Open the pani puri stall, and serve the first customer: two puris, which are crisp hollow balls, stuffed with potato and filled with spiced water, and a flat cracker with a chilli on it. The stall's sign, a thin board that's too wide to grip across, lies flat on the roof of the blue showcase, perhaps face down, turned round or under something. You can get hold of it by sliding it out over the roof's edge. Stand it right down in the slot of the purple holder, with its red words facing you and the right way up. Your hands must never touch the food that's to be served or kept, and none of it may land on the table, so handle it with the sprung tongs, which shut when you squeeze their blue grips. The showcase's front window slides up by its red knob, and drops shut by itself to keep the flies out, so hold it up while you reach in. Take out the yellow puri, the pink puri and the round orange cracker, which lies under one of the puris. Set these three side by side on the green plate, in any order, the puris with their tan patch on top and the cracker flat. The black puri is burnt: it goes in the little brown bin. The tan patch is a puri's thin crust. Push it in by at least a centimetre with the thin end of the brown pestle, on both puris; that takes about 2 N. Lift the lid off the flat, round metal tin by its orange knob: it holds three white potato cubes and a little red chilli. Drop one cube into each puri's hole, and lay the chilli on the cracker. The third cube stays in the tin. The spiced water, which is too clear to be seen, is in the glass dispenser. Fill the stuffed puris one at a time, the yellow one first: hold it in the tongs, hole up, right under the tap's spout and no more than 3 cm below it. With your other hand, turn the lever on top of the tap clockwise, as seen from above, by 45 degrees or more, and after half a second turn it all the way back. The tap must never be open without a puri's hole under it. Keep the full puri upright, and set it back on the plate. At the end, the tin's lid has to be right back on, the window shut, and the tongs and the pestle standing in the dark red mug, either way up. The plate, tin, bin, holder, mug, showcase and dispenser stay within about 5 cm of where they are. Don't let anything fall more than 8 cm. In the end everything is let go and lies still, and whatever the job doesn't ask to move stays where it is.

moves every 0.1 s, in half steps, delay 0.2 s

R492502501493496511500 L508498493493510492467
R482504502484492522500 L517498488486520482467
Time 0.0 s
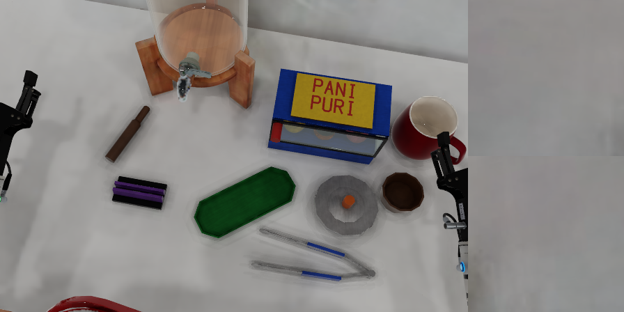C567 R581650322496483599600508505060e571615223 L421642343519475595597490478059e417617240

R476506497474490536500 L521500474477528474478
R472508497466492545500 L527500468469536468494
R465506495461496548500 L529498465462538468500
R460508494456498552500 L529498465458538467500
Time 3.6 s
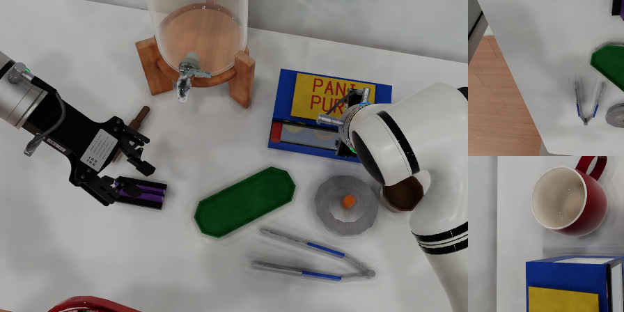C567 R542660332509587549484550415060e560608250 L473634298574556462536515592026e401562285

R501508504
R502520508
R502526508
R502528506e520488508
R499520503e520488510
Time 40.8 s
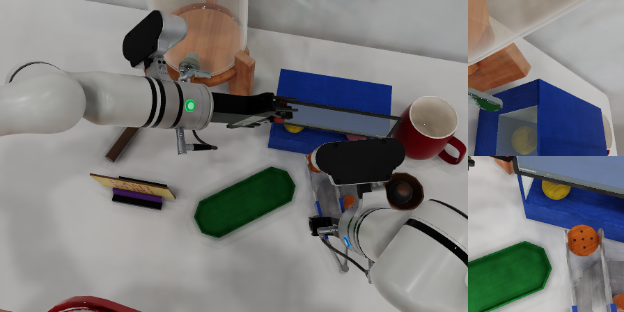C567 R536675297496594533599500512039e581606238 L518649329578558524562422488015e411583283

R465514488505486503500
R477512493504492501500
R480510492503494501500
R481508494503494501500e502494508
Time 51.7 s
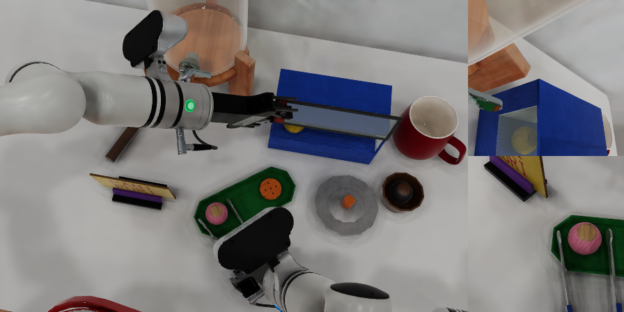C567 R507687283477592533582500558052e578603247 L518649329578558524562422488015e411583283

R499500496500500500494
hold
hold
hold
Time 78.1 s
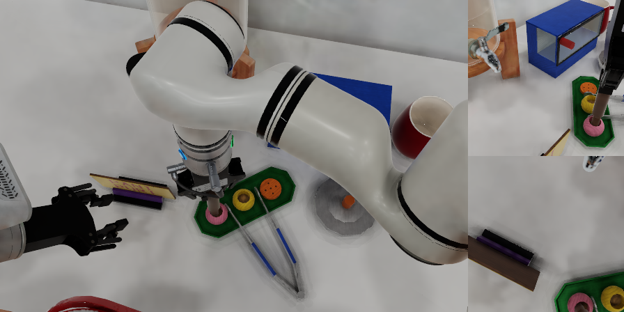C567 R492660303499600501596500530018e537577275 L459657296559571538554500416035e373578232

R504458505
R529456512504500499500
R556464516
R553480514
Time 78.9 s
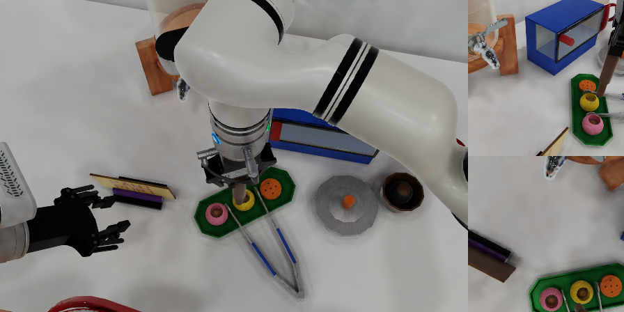C567 R503651306500600503595499530018e548573277 L461658296558573536554499416035e374580234

R545488509 L542504507498508501500
R556482509504500499500 L559512508494508502500
R576478515e563480492 L577510511494512502500
R549486509e542482495 L552506506496508501500
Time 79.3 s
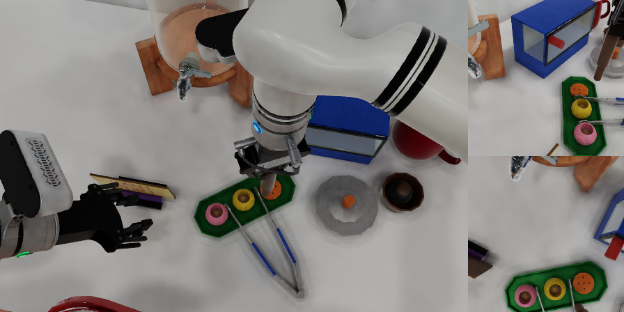C567 R514648307501600504595498530018e557571277 L469660297558575532550497414035e378587240

R550488511504502499500 L551506507498508501500e539538529
R558486511 L561514507496508501500e552544536
R574484514503502497500 L578512508496508499500
R549488509 L554506505500506500500
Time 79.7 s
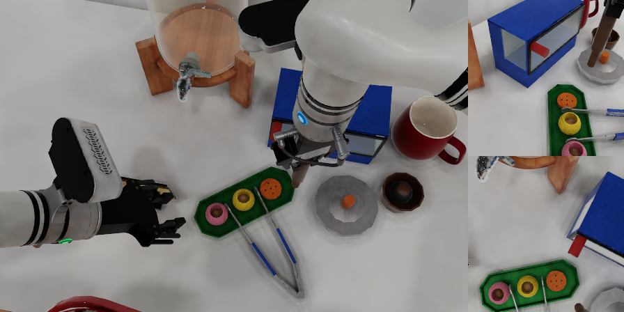C567 R525644309501600506595497530018e566569275 L480662298559577526546495411035e386595249

R549490509 L552506506500506500500
R559488512504500499500 L561512507498506501500
R573486516 L576512509500508500500
R548490512 L552508504
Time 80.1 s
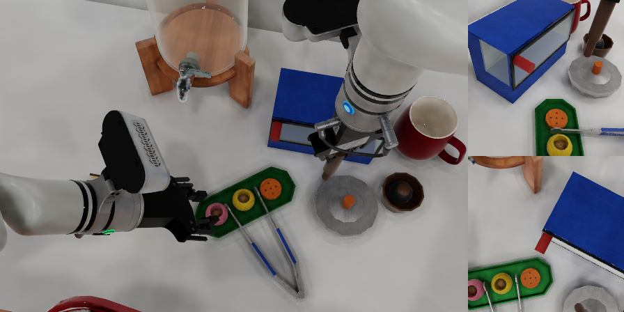C567 R536642311502600507595495530018e574567273 L492665300560577522542493410035e395600256

R549494514504502499500 L550506505
R559494519 L561512507502504499500
R573490523503502497500 L578512506501508497500e568524516
R549492516 L552506504e549518507
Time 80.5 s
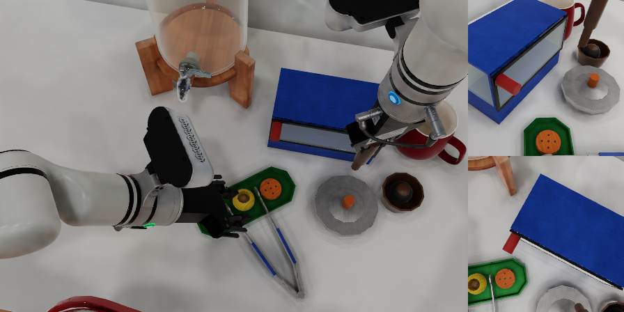C567 R546640314503599510595494531018e580566270 L504667301560577520540493409035e405604261

R546496519504502499500 L552506504501502497500
R555498528 L562512509506502498500
R569498532504504499500 L576512507506502498500
R545498523504504499500 L553506502
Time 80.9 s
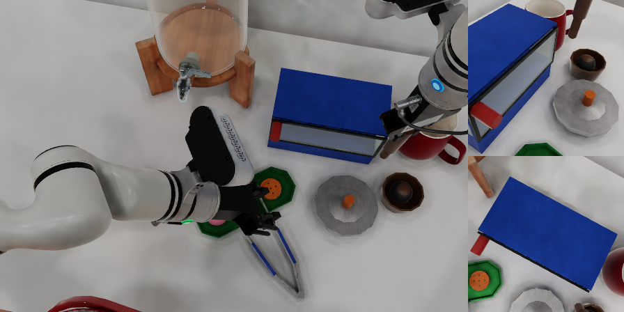C567 R557639318504599511595492531018e584564267 L515669303562576520537494407035e415607263

R542498524504504499500 L551504502506502498500e535494518
R544500532506502500500 L554508510508502498500e538492519
R546500531506502500500 L555506507508504498500
R540500525 L546506504505502496500
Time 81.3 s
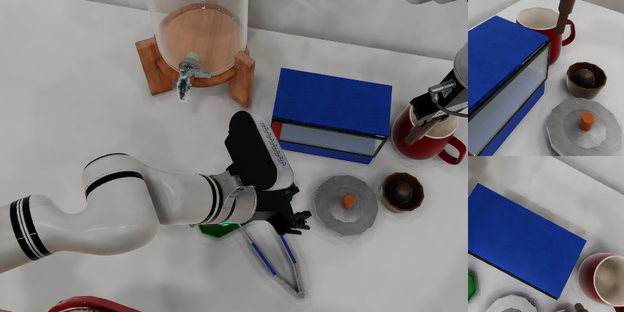C567 R566639324504599514595492530018e586563266 L526671304563575522537496407035e425608265

R529500518 L534504502
R520500517 L527504504e519488519
R518500515502502499500 L525502505504500499500e516484522
R514500512 L519500506506502500500
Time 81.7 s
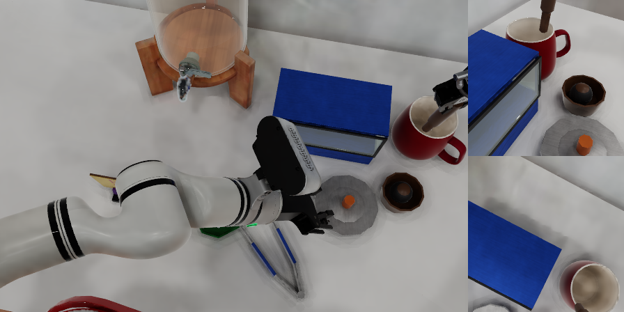C567 R573639328504599515595491529018e587563266 L534673304564573523536497407035e431608267

R514500510 L515500508
R514500510504500499500 L516502503504500499500
R512500511 L518500503
R516500510 L515502501e513484519
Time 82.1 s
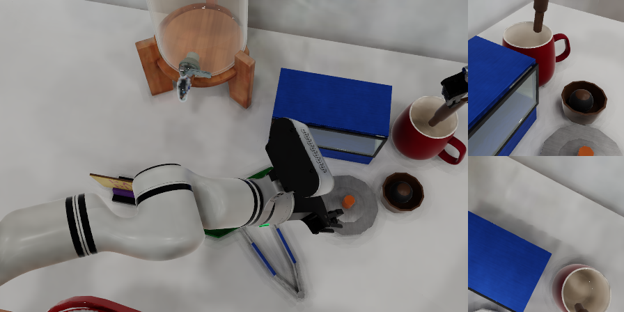C567 R576639330505599516595491529018e586562266 L538673305564573524536499407035e434606269

R513500508 L511500503e508478525
R506500504 L504498507
L500500506
hold
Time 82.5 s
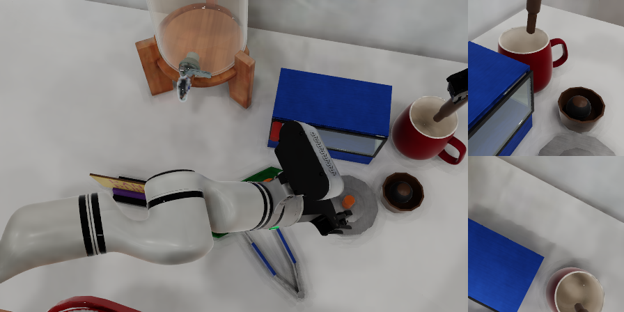C567 R578640332505598517595490529018e586562266 L541674305565572525536499407035e436604271

hold
hold
R500522500 L511512507
R500544500 L520524510
R501566496 L525524505
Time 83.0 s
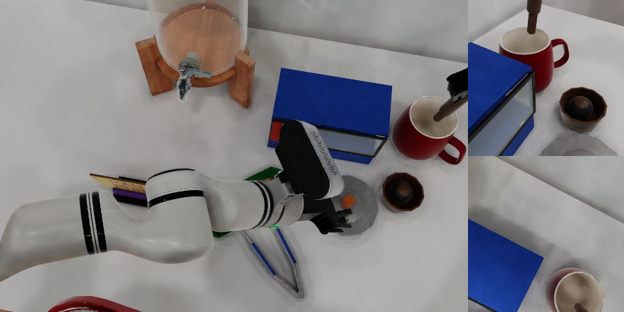C567 R578640332505598518595490529018e586563266 L541674306565572525536500407035e437604271

R501566497 L521516501
R501560496 L515510501e519484513
R501536496 L508506499e511482515
R501530496 L508504506
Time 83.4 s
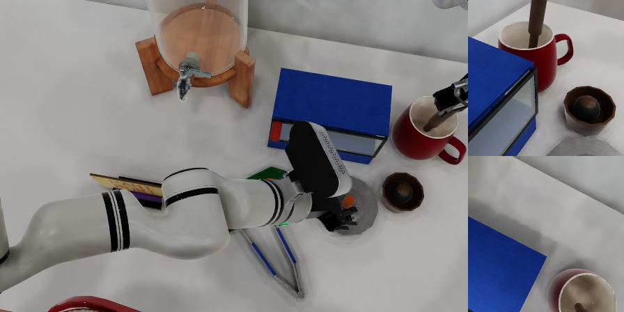C567 R577651332505598518595490529018e585569266 L544679307565572525537499407035e442603272

R502530499 L507508508
R503530497 L509508503
R503524497 L510506499
R501520497 L508504499
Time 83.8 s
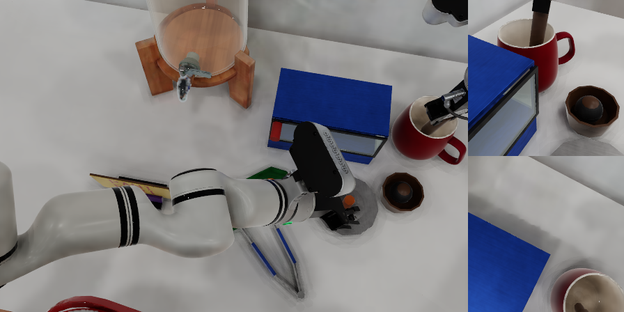C567 R577657332505598518595490529018e584572266 L546680308565572525536500407035e444601273

R501518497 L506502498e508486512
R503516497 L503500497e504484513
R503516497 L501496504
R501518497 L499498504
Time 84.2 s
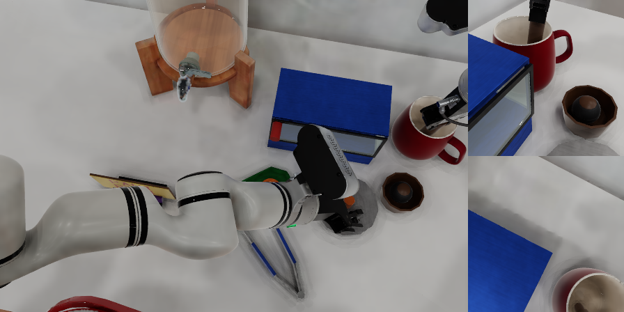C567 R577661332505598518595490529018e583574266 L547681307565572525537499407035e446600274

R501514497
R503508497 L500500500502500499473
R503502497 L500500500502500499473
R503502497 L499500498500500500483e502492508
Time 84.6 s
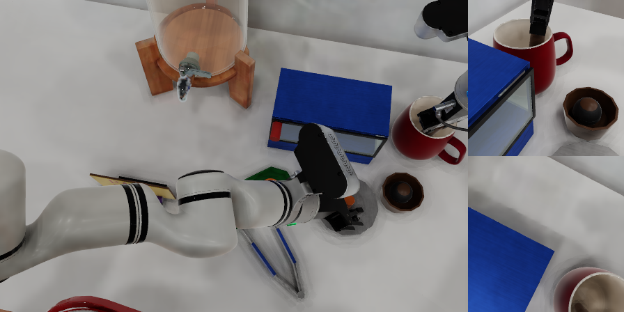C567 R577663332505598518595490529018e582575266 L547681308565572525536500407031e447599275

L499500498500500500493e502490508
L499500503503502501492
L501500502500500500492
R502500499499500498521
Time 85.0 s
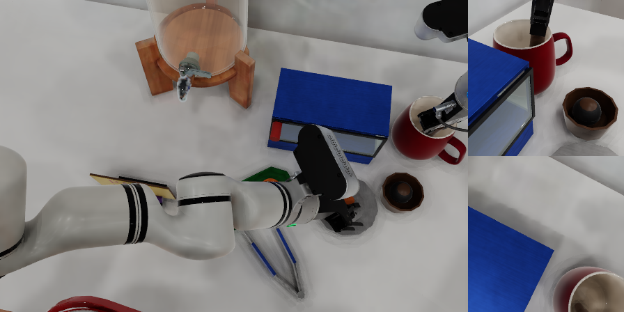C567 R577664332505598518595490529018e583575266 L547681308565572525536500407017e447598275

R502500499500500500521
R498500501500500500515
hold
hold
